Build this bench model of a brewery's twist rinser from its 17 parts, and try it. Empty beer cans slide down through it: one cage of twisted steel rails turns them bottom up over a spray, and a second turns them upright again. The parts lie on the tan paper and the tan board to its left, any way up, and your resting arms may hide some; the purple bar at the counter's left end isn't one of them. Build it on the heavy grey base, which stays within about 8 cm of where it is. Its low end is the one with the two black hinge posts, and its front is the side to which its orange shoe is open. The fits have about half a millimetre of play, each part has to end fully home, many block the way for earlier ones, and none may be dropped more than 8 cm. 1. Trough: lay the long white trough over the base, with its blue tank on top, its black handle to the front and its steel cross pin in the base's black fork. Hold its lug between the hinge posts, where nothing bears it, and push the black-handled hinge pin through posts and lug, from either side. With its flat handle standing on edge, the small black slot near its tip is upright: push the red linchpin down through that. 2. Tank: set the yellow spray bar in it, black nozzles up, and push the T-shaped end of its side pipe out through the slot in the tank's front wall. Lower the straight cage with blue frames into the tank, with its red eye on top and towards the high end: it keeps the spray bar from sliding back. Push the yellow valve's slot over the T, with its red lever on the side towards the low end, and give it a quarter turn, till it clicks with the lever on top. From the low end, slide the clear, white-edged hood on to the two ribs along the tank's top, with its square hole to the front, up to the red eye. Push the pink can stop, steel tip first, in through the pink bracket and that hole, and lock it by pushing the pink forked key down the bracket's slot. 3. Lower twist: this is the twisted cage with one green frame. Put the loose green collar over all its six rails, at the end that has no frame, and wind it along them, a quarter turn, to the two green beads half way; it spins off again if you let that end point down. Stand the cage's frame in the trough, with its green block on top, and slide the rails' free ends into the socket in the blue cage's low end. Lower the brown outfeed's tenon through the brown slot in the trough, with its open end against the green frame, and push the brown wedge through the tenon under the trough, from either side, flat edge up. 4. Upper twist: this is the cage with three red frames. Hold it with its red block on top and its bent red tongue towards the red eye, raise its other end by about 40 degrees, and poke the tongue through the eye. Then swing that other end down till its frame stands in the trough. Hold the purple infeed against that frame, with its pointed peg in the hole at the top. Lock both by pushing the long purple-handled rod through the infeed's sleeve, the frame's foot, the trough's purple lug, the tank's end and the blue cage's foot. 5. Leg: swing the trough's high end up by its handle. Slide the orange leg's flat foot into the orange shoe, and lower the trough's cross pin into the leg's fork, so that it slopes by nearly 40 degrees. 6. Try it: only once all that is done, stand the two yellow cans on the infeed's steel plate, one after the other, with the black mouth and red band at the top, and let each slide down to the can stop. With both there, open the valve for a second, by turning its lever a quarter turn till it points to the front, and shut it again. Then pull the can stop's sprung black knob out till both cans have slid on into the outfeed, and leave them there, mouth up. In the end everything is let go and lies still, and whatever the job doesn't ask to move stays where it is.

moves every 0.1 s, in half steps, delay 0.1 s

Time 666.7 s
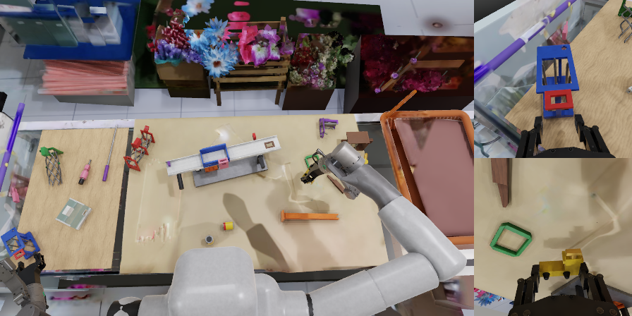C566 R559764356478596520439502421051e609686274 L323770283446550567578501563044e422760195

R428460559514504500490e463468550
R422460557512504500490e457466553
R415460552512506500490e451466554
R414464543510506497490e447466554
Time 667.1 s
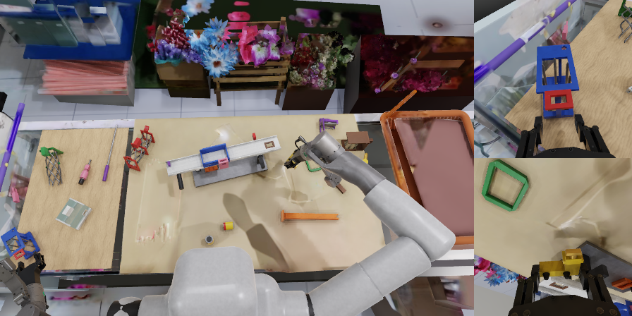C566 R544756367479593530435509424051e601680284 L323770283446550567578501563044e422760195

R413466535509504495490e441468551
R412470527507506495490e439470549
R415476517505506495490e438474543
R422484508503504494490e441476537
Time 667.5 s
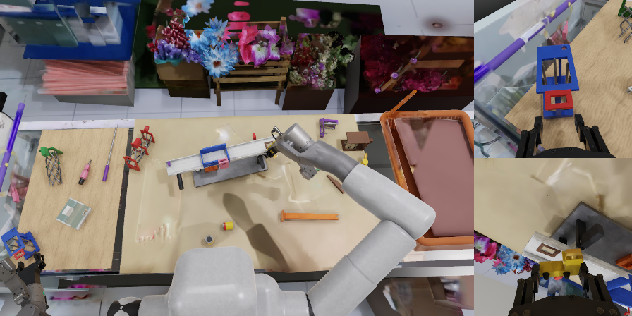C566 R526750374483592536431515429051e590673293 L323770283446550567578501563044e422760195

R431488501501504494490e446480531
R442490497501502494490e451484524
R450492494501500494490e459488519
R465494493501502494490e470492514
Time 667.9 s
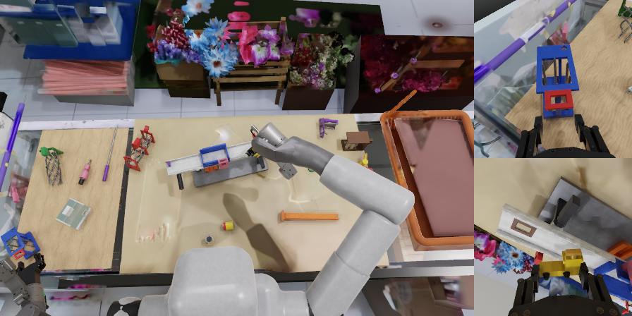C566 R513748373488592536430518431051e579670299 L323770283446550567578501563044e422760195

R478496497e481496508
R490500499e494498503
hold
hold
